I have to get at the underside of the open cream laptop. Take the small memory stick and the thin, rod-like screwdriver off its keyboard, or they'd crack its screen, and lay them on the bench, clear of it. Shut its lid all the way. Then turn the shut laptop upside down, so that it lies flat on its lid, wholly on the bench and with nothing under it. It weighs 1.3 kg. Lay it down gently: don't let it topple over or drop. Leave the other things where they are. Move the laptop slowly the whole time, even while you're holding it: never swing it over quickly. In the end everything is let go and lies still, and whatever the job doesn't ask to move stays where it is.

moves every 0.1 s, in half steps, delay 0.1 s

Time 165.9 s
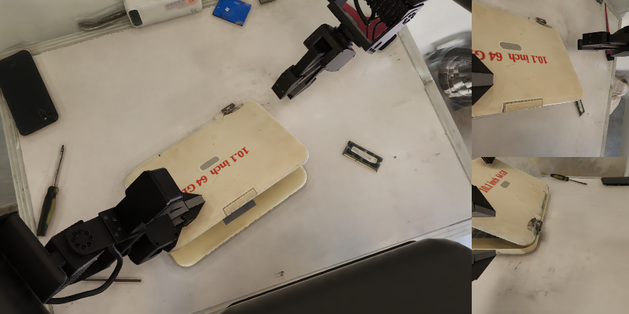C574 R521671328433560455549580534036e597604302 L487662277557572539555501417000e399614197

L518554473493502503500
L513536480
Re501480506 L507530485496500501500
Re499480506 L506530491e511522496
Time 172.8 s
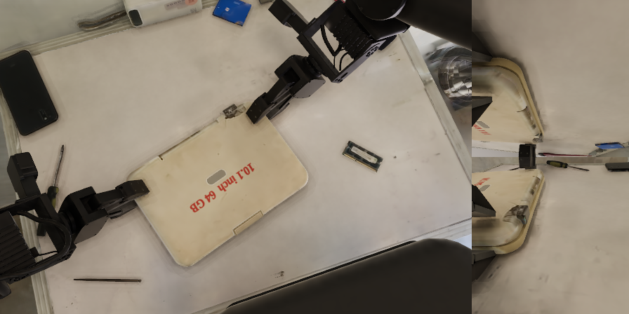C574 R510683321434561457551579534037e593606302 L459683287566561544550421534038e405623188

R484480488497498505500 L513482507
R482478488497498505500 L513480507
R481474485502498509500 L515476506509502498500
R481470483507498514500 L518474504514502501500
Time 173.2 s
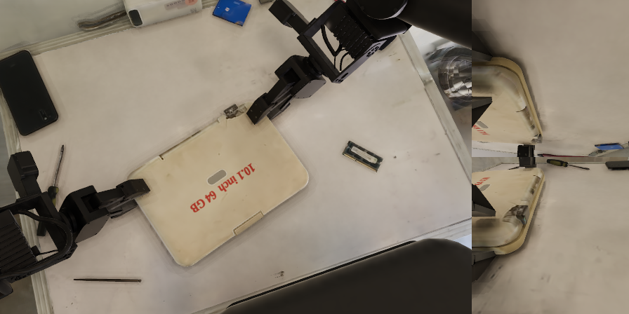C574 R511682321434562458551578535038e595606302 L459682287565561545552421533039e405622187

R481466483507498516500 L516470502516500504500
R482464481507498514500 L516468500514500503500
R479470483504498511500 L516474500509502498500
R479478483498498510500 L514482501505502495500
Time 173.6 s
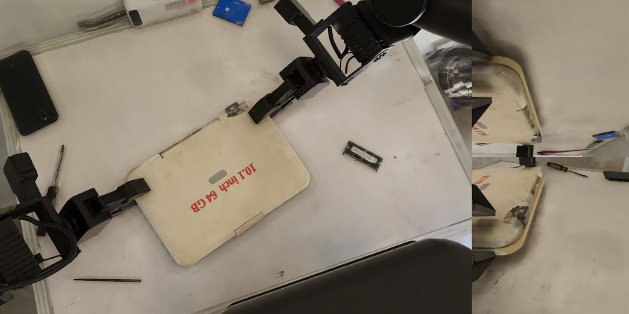C574 R511680321431562463548578541038e601606300 L459679287562561549555422528039e404621185

R479480485496496507500 L514486503503502495500
R479480485494496507500 L514486503503502495500
R479480485494496507500 L514486503503502495500
R479482485496498507500 L514486503503502495500
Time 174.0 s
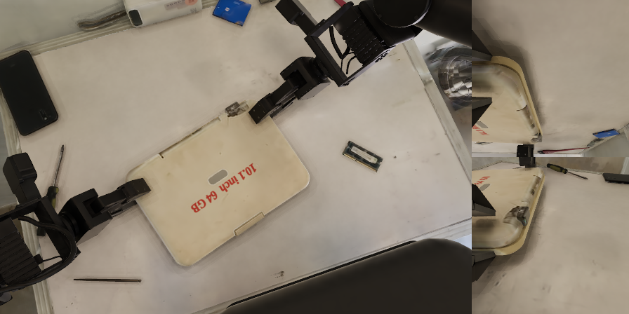C574 R511680321431562462548578540038e602606300 L459679287562561549555421527039e404620184

R479482485496498507500 L514486503503502495500
R479482485496496507500 L514486503503502495500
R479482485496496507500 L514486503503502495500
R479482485496496507500 L514486503503502495500
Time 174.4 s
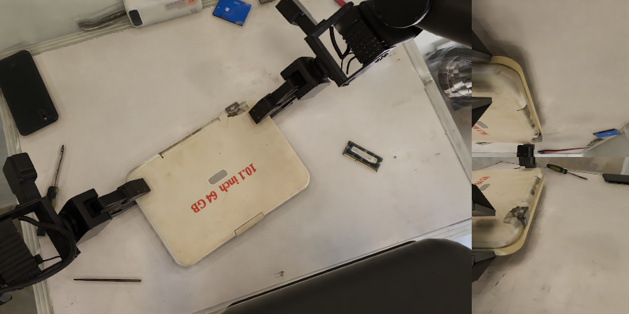C574 R511680321431561462547578541038e602606300 L459679287562561549555421527039e404620184

R479482485497498505500 L514486503503500495500
R479482485497498505500 L514486503
R479480485496496507500 L514484503503502495500
R479480485494496507500 L514484503503502495500
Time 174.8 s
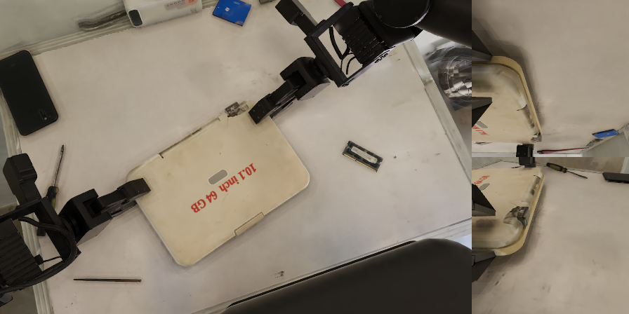C574 R511680321431562463548578541038e602606300 L459679287562561550555421527039e404620184

R479480485494498507500 L514484503503502495500
R479480485496498507500 L514486503
R479480485496498507500 L514486503
R479482485496496507500 L514486503
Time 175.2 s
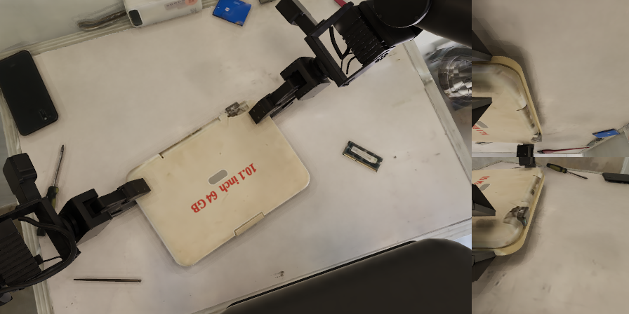C574 R511680320431562463548578541038e602606300 L459679287562561550555421527039e404620184

R479482485496496507500 L514486503
R479480485496496507500 L514486503
R480472481502496511500 L516476500510502500500
R482462479509496516500 L517466498516502504500
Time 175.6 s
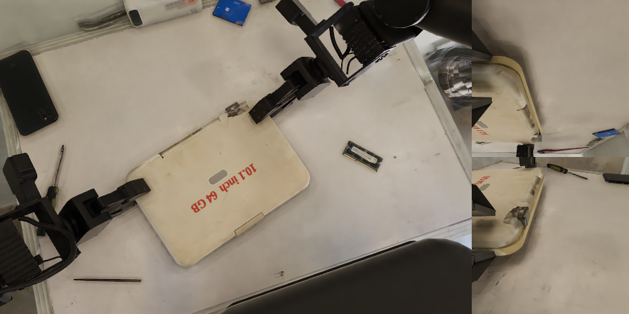C574 R511679320430562463547578542038e604605299 L460679287561561551557422526039e404619183

R485448474517496522500 L521454490523502507500
R489442469521496523500 L524446487528502513500
R495438460525496526500 L530444478531502515500
R498438454527496527500 L533446473534504514500
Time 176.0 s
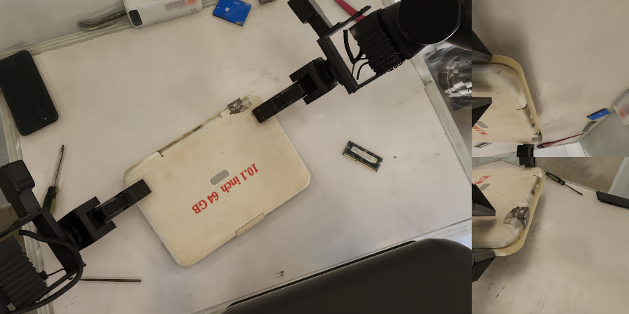C574 R512673319424559473539575554038e614604294 L461672285555558560565425514039e402613177

R500442449525494526500 L534450467532504513500
R500444447525492526500 L537452463529504515500
R503448443527494527500 L538456460529504515500e537506428
R504450439527494527500 L540458458530502513500e551518420
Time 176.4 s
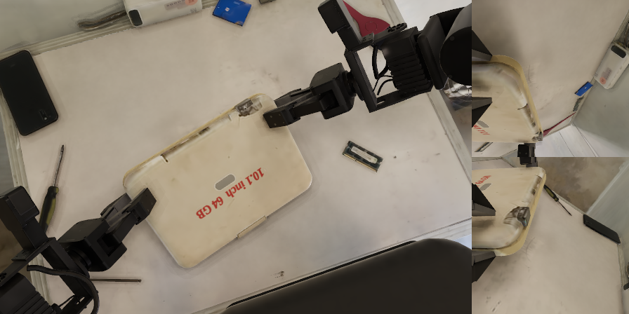C574 R516663314415551488527563573038e630600283 L465662280546549574577437494039e405607165

R507454436525492526500 L540462458530502513500
R509458434525492526500 L543466457530502513500
R509464432525492526500 L544470453530504513500
R510466430525492524500 L544472451528504513500
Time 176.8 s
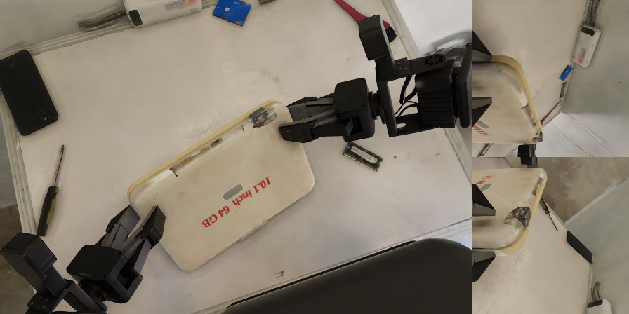C574 R521656307408539497518547586038e639597273 L469655273539537584586453480039e415609151

R510472428525492524500 L546478451528502513500
R512476429525492526500 L546482451528502513500
R515480427525492526494 L545486449528504513494
R515484427525492524494 L545490449527506515494
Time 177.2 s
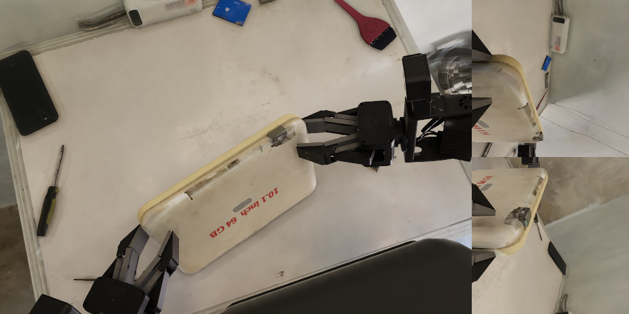C574 R526652299403524504511528595038e644595265 L475651264535522591592472472040e426608141

R514488429525492524492 L542494450527504515491
R516492432525492524490 L540496452527504515491
R516496432526492522490 L540500452529504517489
R514498431528492523492 L540502452528504519491e558516479
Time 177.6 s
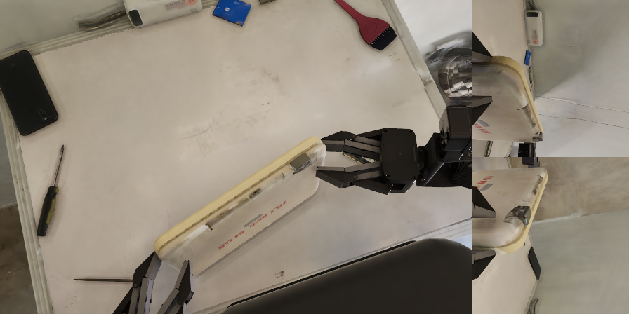C574 R532651291401508508509507599033e645597263 L480650255533506594594492468035e436608135

R513502433526492522492 L539506458527504516491e557520482
R513504435524490522493 L536508461525504516492
R508506438521490517492e489542495 L532508466523504516491
R505508444517490514493e492540492 L530508470519504515492
